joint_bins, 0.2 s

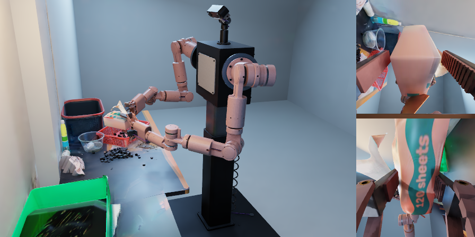R joints -97 104 92 -108 60 44 23, 512 -38 286, 65 74 -18, -9 -16 -98, 45. L joints -94 -96 117 -94 -96 19 -8, 526 9 280, 50 -86 8, 8 14 99, 80. Torso joints 159. Base. Camera 729 1534 852, -29 -89 -34, -95 31 0

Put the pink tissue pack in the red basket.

125 128 132 113 124 138 139 0 131 142 139 111 133 113 108 254 128 128 128 128
